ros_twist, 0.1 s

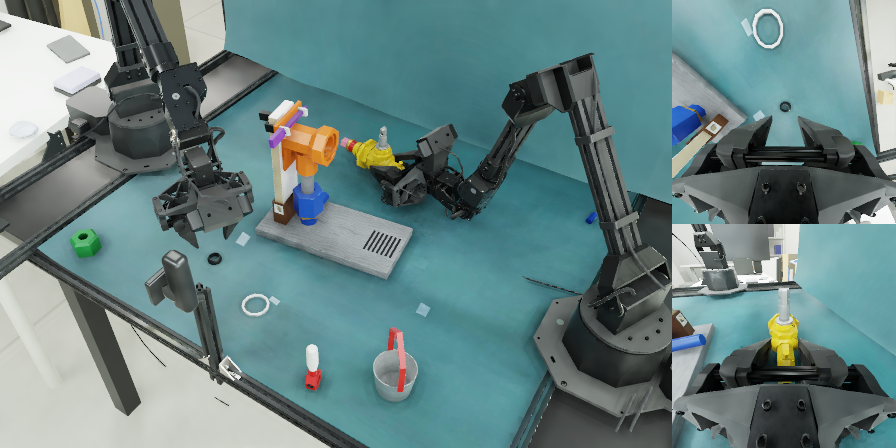R 192 23 31, 22 97 -10, 98 -22 -1, 40. L -165 149 58, 0 0 -100, -87 50 0, 44. Camera -682 -439 796, 61 40 -69, 55 -84 0

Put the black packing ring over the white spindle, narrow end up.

right_twist: {linear: {x: 0.000, y: 0.000, z: 0.000}, angular: {x: 0.00, y: 0.00, z: 0.00}}
right_gripper: {position: 0.000}
left_twist: {linear: {x: -0.003, y: -0.007, z: -0.071}, angular: {x: 0.00, y: 0.00, z: 0.00}}
left_gripper: {position: 0.044}
